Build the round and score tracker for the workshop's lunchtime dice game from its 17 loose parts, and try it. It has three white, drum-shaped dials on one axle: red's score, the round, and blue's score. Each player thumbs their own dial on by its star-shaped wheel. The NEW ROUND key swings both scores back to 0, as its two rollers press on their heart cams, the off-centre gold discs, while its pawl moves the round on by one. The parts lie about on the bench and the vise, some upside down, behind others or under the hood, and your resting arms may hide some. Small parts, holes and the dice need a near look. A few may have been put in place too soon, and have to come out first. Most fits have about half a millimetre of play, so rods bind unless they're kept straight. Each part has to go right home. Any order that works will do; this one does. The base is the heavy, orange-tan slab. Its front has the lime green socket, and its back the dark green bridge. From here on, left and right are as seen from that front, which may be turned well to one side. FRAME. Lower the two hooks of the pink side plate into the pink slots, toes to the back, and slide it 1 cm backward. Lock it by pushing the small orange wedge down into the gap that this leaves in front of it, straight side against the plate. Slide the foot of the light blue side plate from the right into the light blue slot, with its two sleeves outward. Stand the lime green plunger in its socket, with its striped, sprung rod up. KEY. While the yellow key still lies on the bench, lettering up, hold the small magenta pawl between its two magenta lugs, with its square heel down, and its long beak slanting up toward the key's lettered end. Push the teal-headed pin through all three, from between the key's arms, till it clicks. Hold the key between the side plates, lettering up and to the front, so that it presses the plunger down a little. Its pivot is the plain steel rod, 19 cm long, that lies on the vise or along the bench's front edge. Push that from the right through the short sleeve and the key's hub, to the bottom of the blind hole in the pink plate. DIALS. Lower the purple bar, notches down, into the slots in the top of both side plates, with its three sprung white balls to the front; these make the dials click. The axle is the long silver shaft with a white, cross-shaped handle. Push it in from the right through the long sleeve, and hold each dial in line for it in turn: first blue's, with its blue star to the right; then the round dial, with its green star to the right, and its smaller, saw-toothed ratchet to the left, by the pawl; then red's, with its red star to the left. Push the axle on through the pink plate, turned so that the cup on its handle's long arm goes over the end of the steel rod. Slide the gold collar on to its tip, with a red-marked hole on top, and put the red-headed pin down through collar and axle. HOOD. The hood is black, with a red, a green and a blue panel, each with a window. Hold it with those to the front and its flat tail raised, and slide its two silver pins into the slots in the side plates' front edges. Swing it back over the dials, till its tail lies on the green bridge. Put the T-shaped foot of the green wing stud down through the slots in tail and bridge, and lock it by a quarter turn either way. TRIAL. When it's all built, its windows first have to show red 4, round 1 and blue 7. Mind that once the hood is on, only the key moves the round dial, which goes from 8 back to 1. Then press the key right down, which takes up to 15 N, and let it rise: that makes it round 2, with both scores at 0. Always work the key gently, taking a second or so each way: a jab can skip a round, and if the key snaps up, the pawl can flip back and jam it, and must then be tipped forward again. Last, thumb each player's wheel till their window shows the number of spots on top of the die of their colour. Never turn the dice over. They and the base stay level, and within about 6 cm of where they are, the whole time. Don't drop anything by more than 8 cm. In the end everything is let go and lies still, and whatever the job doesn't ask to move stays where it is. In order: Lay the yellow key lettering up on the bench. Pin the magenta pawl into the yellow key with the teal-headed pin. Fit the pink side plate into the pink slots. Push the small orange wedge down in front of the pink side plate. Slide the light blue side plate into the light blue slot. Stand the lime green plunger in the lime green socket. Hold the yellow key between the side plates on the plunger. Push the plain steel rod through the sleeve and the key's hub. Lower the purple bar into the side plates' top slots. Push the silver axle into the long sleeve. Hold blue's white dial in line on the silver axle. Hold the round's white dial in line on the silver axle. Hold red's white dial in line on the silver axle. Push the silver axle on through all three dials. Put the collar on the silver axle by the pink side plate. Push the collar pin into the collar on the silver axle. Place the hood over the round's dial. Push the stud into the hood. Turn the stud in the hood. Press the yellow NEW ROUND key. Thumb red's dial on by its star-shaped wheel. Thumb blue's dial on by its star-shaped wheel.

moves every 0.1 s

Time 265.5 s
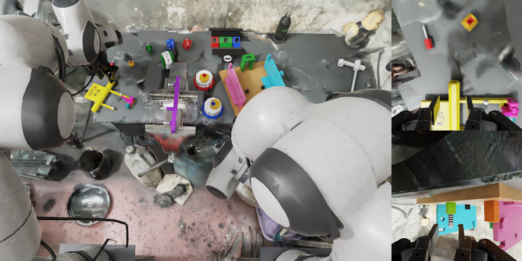C567 R559718356547528584413499549032e543584273 L419721391501600500592499460041e428590291

R498494497
R498495498
R498497499
R500499499
hold
